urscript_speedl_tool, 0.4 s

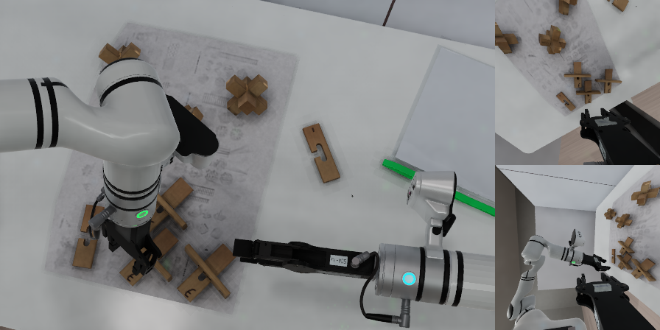R 3 714 117, -98 13 14, 13 99 4, 46. L -156 837 135, -19 95 -24, 72 -3 -69, 38. Camera 949, 0 96 29, 100 0 0

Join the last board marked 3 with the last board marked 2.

halt
